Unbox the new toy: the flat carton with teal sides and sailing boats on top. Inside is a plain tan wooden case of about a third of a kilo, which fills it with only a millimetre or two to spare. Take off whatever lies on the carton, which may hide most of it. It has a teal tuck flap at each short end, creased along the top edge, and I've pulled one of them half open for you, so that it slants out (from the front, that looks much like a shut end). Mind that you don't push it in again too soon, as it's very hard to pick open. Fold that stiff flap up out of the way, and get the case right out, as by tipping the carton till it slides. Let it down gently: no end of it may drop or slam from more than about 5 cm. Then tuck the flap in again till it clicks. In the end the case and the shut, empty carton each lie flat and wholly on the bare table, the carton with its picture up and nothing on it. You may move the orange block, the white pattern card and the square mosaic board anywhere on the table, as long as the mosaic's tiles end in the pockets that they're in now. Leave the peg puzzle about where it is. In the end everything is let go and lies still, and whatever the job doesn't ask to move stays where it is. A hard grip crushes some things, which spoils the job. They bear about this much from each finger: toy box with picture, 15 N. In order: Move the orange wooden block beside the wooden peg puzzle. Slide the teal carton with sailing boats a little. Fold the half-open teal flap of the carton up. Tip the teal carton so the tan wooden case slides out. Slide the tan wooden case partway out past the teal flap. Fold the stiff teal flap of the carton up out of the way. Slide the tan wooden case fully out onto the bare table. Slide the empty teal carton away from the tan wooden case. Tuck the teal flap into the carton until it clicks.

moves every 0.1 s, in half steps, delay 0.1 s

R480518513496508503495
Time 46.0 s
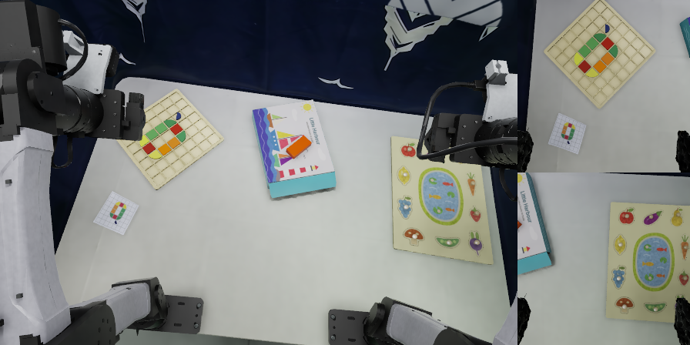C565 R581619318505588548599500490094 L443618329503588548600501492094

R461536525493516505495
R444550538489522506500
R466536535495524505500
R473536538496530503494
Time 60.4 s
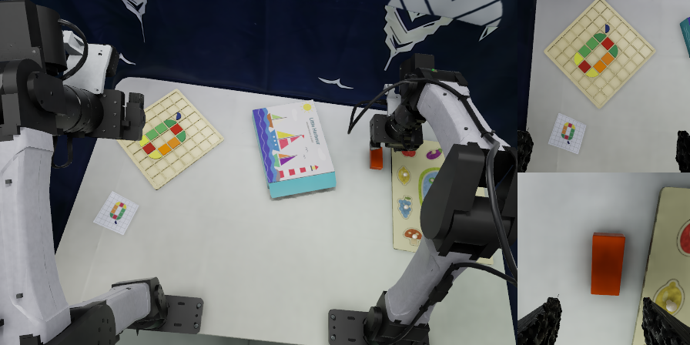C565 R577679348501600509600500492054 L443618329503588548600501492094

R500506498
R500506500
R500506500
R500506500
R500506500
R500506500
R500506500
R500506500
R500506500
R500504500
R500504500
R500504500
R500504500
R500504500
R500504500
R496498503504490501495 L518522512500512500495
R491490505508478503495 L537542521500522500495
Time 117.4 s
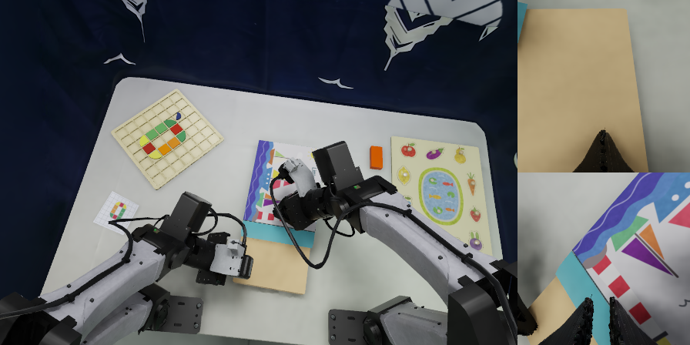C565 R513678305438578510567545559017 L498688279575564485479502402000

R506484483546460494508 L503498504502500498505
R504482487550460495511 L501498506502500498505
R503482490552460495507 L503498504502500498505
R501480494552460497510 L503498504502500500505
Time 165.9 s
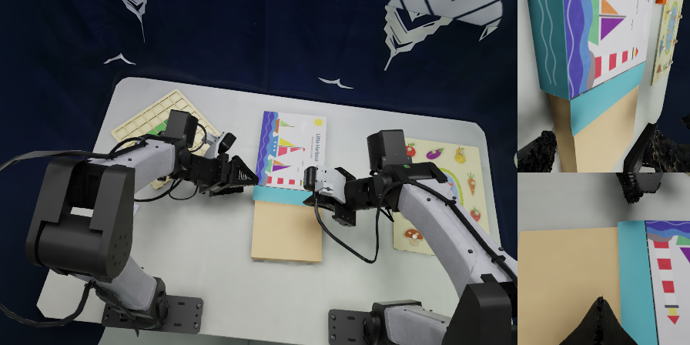C565 R527669312429570510514499599000 L498679324585553497553415494069

R495524583494514483500 L503474479492502467500
R485528583494514485500 L510482481494504473500
R479530587496516484500 L513490478495506474500
R489526566496514486500 L512486480493506477500
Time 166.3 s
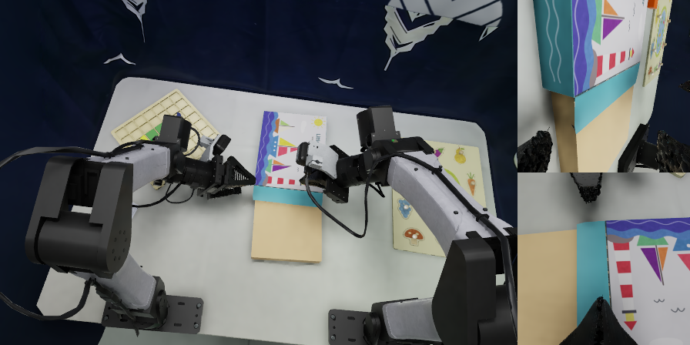C565 R525670325433574513519500598000 L497681323587550498549413496069

R487526570498514484500 L514486482493506477500
R486528577496516484500 L514488482493504479500
R481532585496516484500 L515490480493504479500
R488532562496514486500 L515486480493504479500
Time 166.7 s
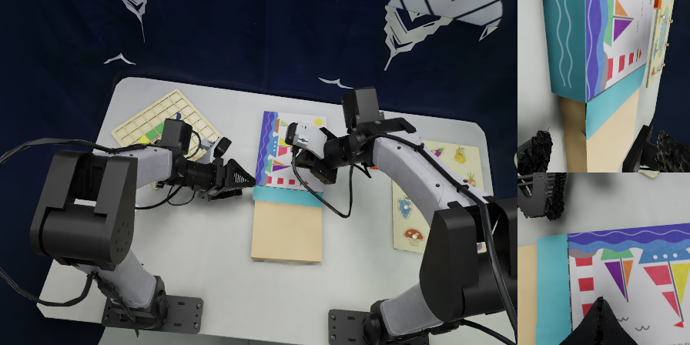C565 R521671336437576516524500597000 L497684324587549498549413495069

R495536551496512486500 L519486479491506479500
R496538545498510486500 L522486481491506479500
R495538541498508488500 L521486477489506479500
R499544526499506490500 L525482475489506479500
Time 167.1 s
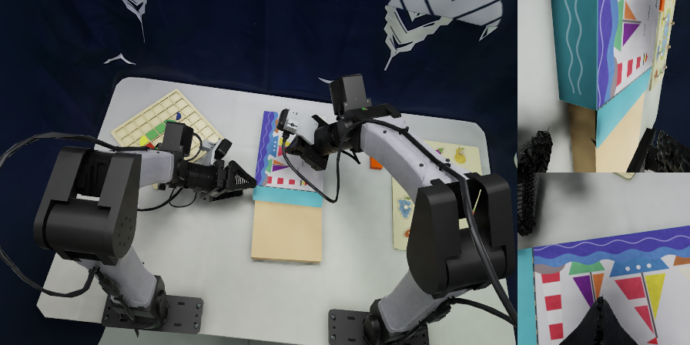C565 R519673343440578518528500596000 L498686324587548499548413494069

R504546516499506492500 L527480474489506479500
R506548511499504492500 L529478476489506479500
R507552507497504492500 L525476477487506481500
R508558501495502491500 L521476477487506481500
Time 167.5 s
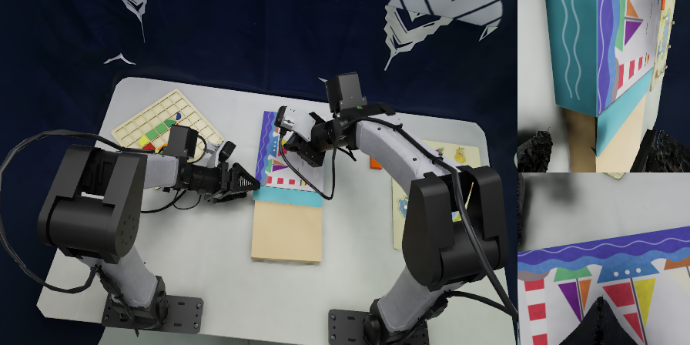C565 R518675345440578520530498595000 L501687324588548499547412494069

R508560497495502491500 L519476477487506481500
R509562495495502491500 L519476475488506483500
R509562493495502491500 L521478473488506483500
R507556493495502493500 L517478474488506483500
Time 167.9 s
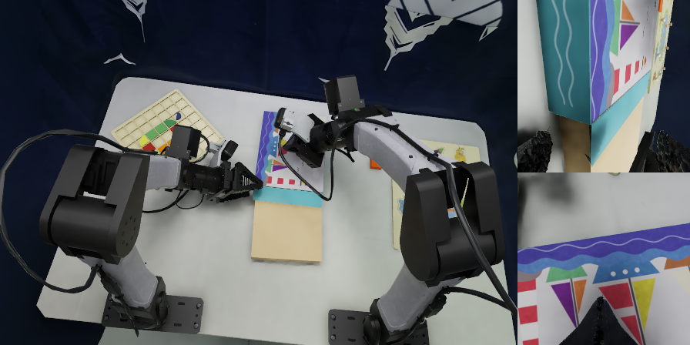C565 R518678346441578520530498595000 L502687324588547500547412494069

R507550493495502493500 L513476474488506483500
R507544493493502493500 L511476476490506485500
R507542493493502491500 L511476476490508485500
R507542493493502491500 L511476474490508485500
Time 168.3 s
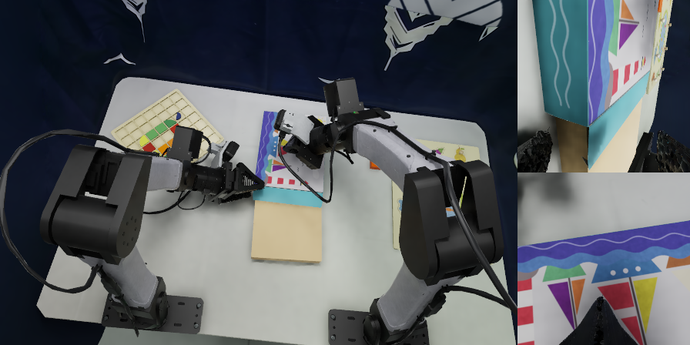C565 R519679346441578521530498595000 L502687324588547500547412495069

R507538493493502493500 L509476477490508485500
R505524495497500494500 L507480479490506487500
R504510499 L506482483492506489500
L504486487495504493500
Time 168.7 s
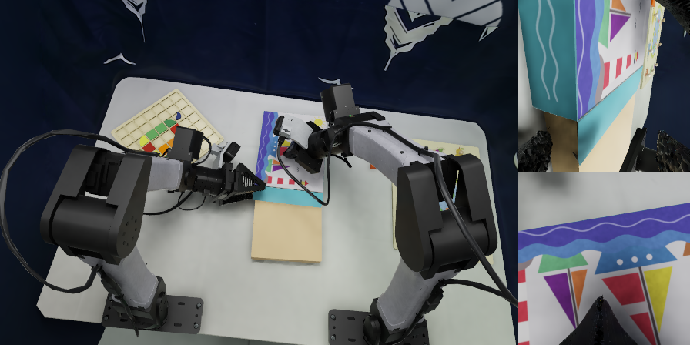C565 R520684345444580519531499595000 L503685322591542497542409497069

L503490492
L502494498
L500496500
hold
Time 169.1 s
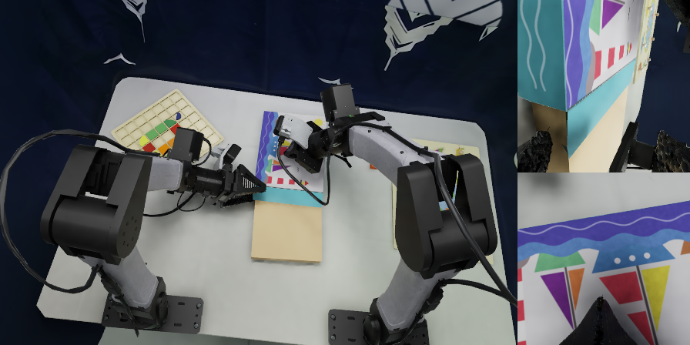C565 R520684345444581519531499595000 L504684321591540495540408499069

hold
hold
hold
hold
hold
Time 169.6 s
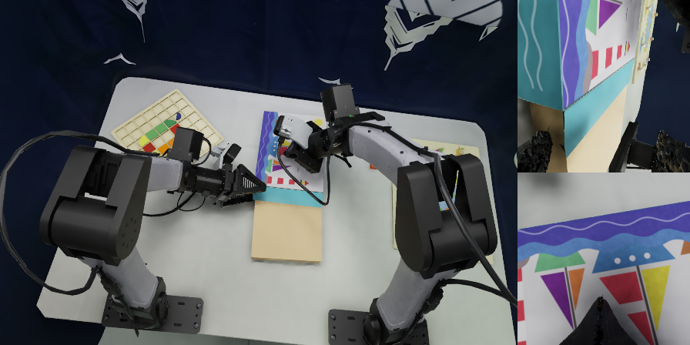C565 R520684345444581519531499595000 L504684321591540495540408498069

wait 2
R500506498 L500500502
R500514498 L502498502
R505524493496502499500 L504498501
R509532491493502495500 L506496501
R511532489491502493500 L506494501500500500500
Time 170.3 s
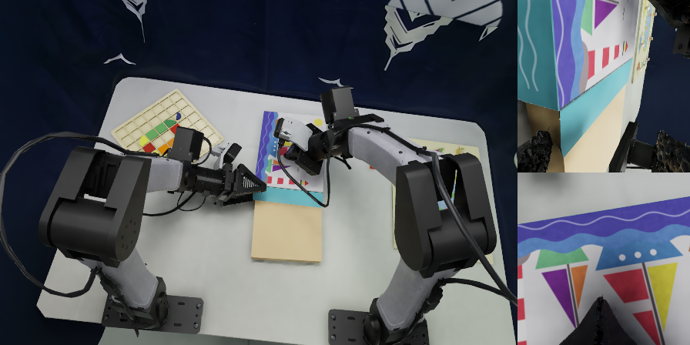C565 R520686344444581518530500595000 L504683321591540495540408497069

R513528490491504493500 L506492503
R513528490491504493500 L507488505499500496500
R511528490491504493500 L507484505
R511528490491504493500 L509478505499500494500
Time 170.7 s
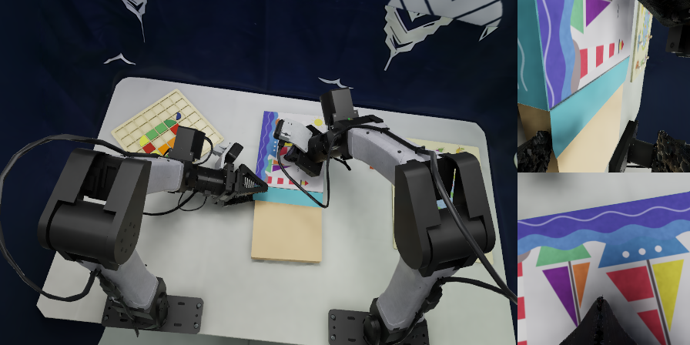C565 R520686344444581518530500595000 L505682320591540494540408496069

R513528490491504493500 L511472505501502492500
R513528490491504493500 L511474505501502492500
R511528490491504493500 L512472502501502490500
R511528490491504493500 L514466502501502490500
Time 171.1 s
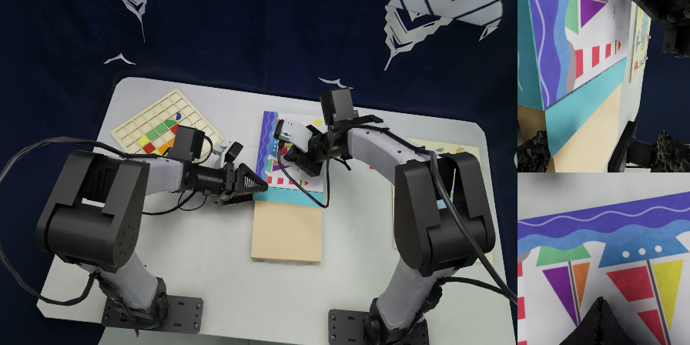C565 R520686344444581518530500595000 L505682320592540495540408496070

R513528490491504493500 L514464502501502490500
R513528490491504493500 L516460502502504488500
R511528490491504493500 L516458502502504488500
R513528490491504493500 L516458502502504488500
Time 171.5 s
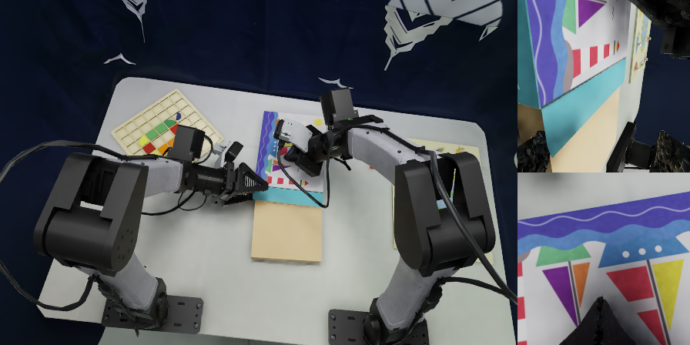C565 R520686344444581518530500595000 L505681321591541495541409497070

R513528490491504493500 L516458502502506486500
R513528490491504493500 L514460502502506486500
R511528490491504493500 L514460502502506484500
R511528490491504493500 L514460502502506484500
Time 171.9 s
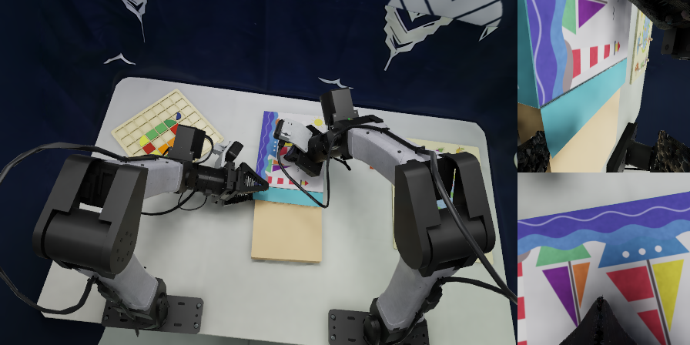C565 R520686344444581518530500595000 L505681321591542496541409497070

R513528490491504493500 L514460502504506483500
R513528490491504493500 L514460502502506486500
R513528490491504493500 L514462500504506485500
R513528490491504493500 L514464502504506485500
R511528490491504493500 L514468502504506485500
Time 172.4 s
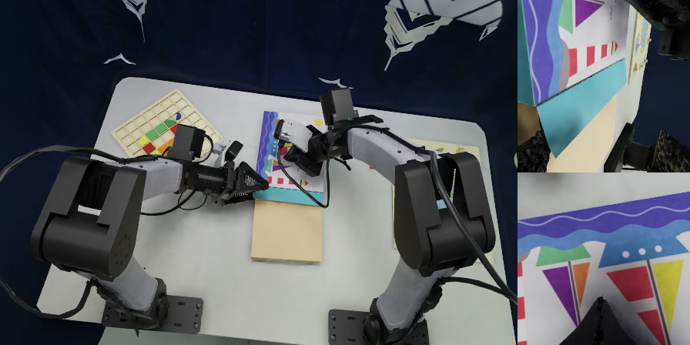C565 R520686344444581518530500595000 L505680320591541496541409498070

R511528490491504493500 L512472502506508485500
R511528490493504493500 L512474502506508487500
R511528490493502493500 L512476502506508487500
R511528490491502493500 L510478503507506489500
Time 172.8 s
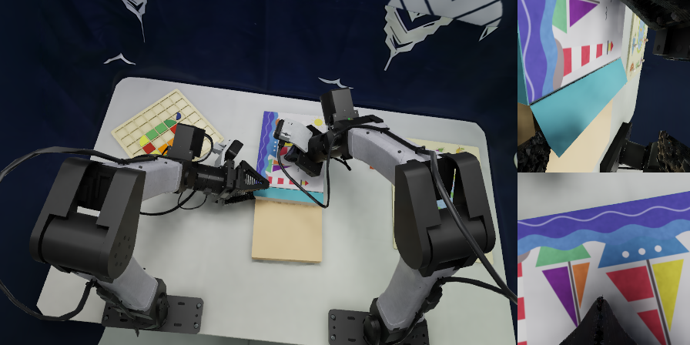C565 R520686344444581518531500595000 L505679320591540496540408499070

R511528490493502493500 L510478503507506489500
R511528490493504493500 L510480503507506489500
R511528490491504493500 L510480503507506489500
R511528490491502493500 L510480503507506489500
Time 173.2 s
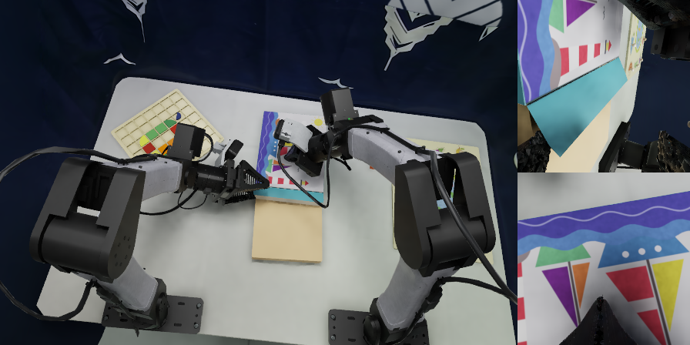C565 R520686344444581518531500595000 L506678320592540495540408499070

R511528490493502493500 L510480503507506491500
R511528489491502493500 L510482503507506491500
R511528490491502493500 L508484503507506491500
R511528490493502493500 L508484503507506493500
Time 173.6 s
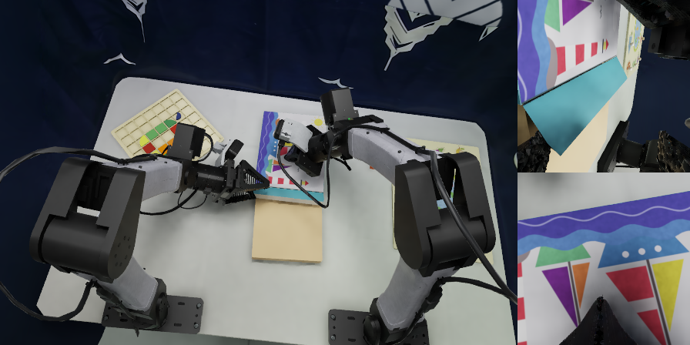C565 R520686344444581518531500595000 L506678320592539495539408499070

R511528490493502493500 L508484503507504493500
R511528490491502493500 L508486503507504493500
R511528490491502493500 L508488503507504493500
R511528490493502493500 L507490505507504495500
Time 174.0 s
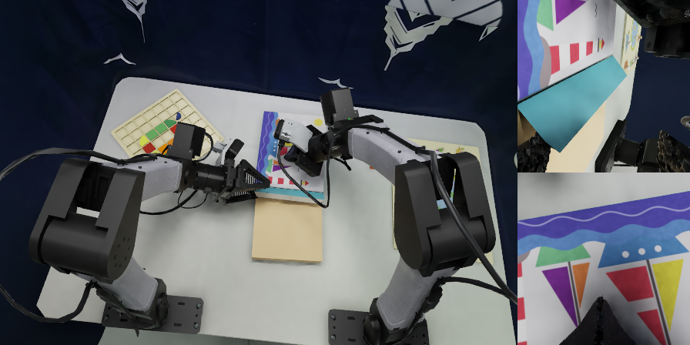C565 R520686344444581518531500595000 L506677320593537494537407499070

R511528490493504493500 L505494507508502497500
R511528490493504493500 L503500510508500499500
R511528489491504493500 L502504512508500501500
R511528489491504493500 L498508514509498505500
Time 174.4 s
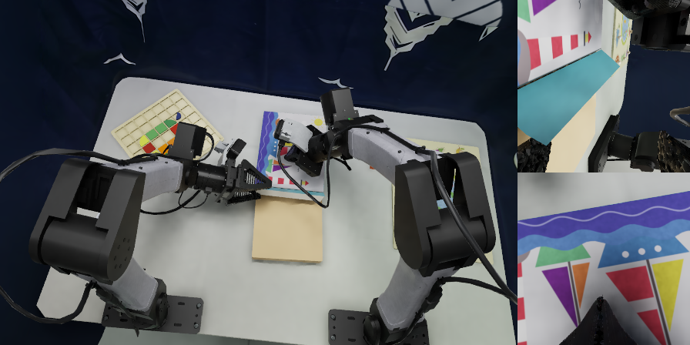C565 R520686344444581518530500595000 L508674319594532491531405498070

R511528489491502493500 L496514517509496509500
R511528489491502493500 L488530518506490515500
R511528489491504493500 L485544512500490518500
R511528489491504493500 L485546508498490518500
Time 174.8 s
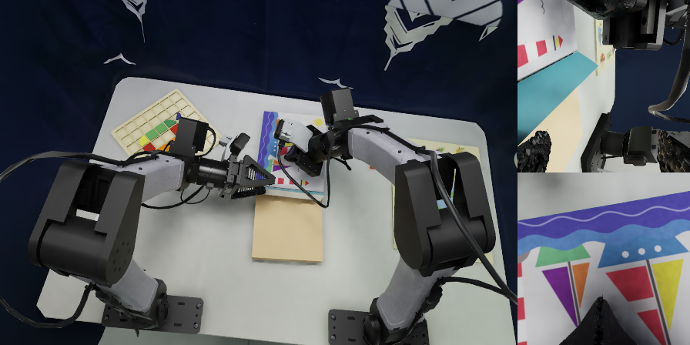C565 R520686344444581518531500595000 L509670320596527490526404492070

R511528490491504493500 L487546506496490519500
R511528490491504493500 L486544504494490519500
R511528489491502493500 L488540502494492517500
R511528489491502493500 L490534501494494513500
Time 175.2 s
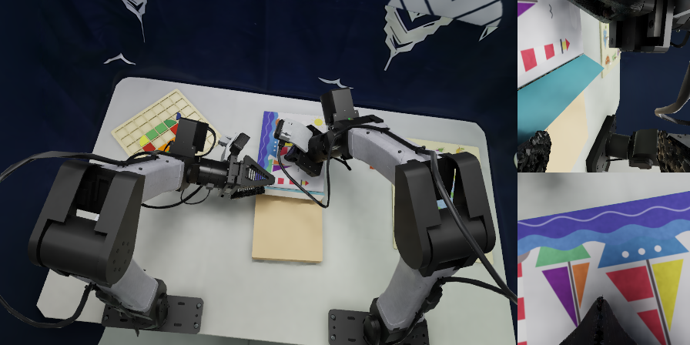C565 R520686344444581518531500595000 L509672320595531492531405491070

R511528489491504493500 L492526501495494509500
R511528489491504493500 L492524499493494509500
R517504492495504493500 L479528497492492513500
R522480497499504494500 L465532495488490520500
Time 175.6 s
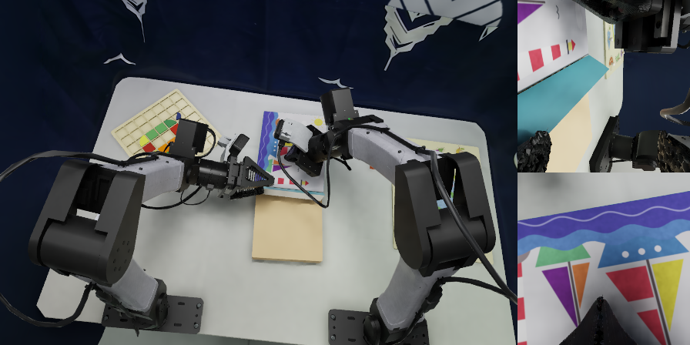C565 R520686344444581518531500595000 L509672320595531492530405490070

R539456493497506494500 L452534490489490522500
R555434489497508496500 L442534488489490524500
R551434489496508497500 L452532490489492522500
R558428484492512503514 L460528487495496523500
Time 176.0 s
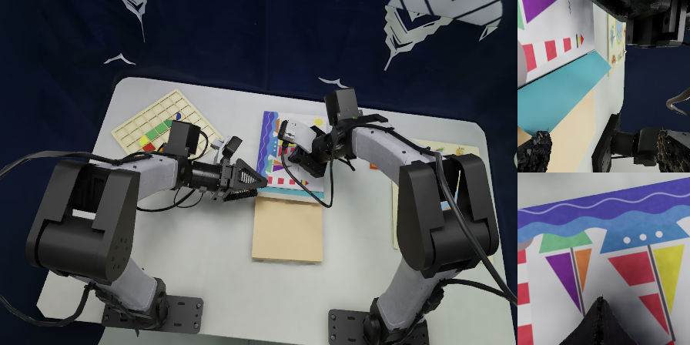C565 R525685342446583516533503594000 L503675319594534494534406493069

R562428478489516510510 L472520484501502520500
R574432464480522515515 L487506476508510515500
R577436458475528522507 L495498474511512511500
R570440448471528526514 L497492476513512510500
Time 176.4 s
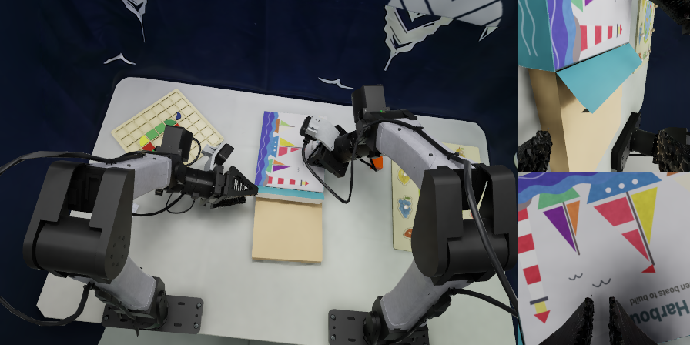C565 R538681340447583515544512589017 L499680317589544493544410492069

R565444443469528526510 L501488476515514508500
R560446438467528529515 L502488471515514508500
R554446434467528529510 L504488469515514508500
R533448429467530529513 L503490465513516508500
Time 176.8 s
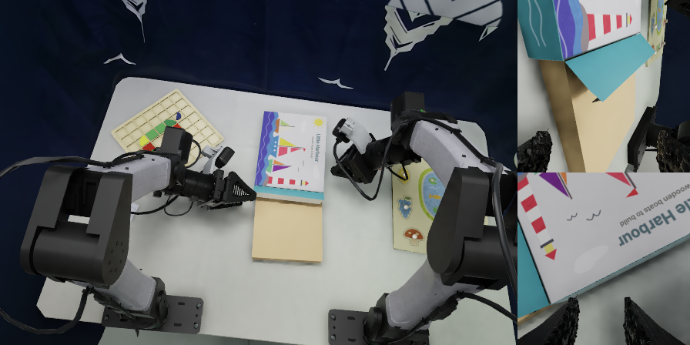C565 R551680333441580511556531577036 L498681315586550493548414483069

R512452426467530529509 L503490465513516508500
R485460415466530531512 L503492465513516508500
R470466411464534531508 L503492463513516508500
R462468414462538531511 L503492463513514508500
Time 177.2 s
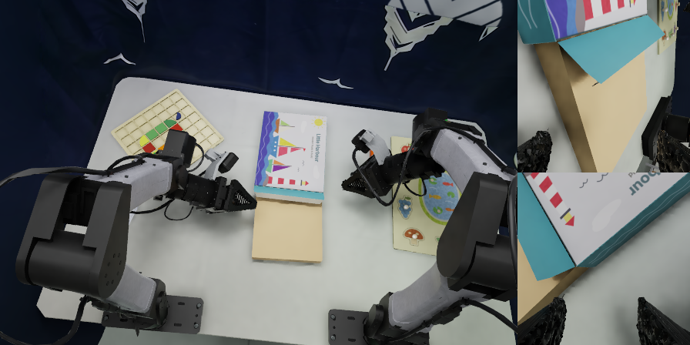C565 R553680322435576507562547563051 L498682311583555490551418474069

R461468420462540529507 L501492466513514508500
R464470426463542529511 L501494466513514508500
R464474428463542529508 L504494467513514508500
R466484440469536524508 L506496471511512507500
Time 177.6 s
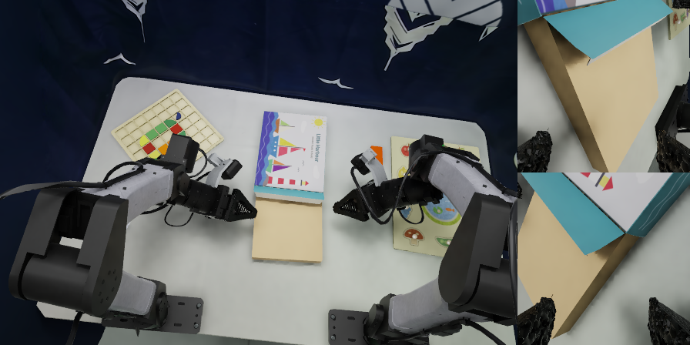C565 R547681308429570504565564542065 L497683308579560489554423465069

R470490458479532521500 L509498475509510505500
R479488481488524516500 L508496483506508503500
R479492497498518512500 L511498489506506499500
R481492507503512510500 L514496496506504497500
